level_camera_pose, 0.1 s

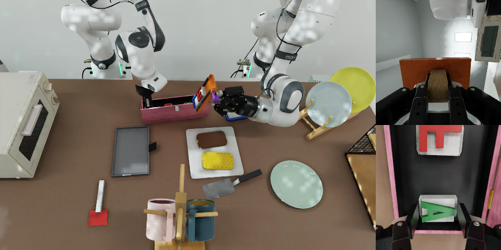R -145 865 719, 1 100 -2, 20 -2 -98, 54. L 93 632 581, -92 -38 -7, -38 92 -6, 25. Camera 894, 2 81 59, 100 -3 0
R464716430501600498520498402054 L523658395408462493462592494025

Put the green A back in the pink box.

R464713430501600498520498402054 L523658395408462493462592494000
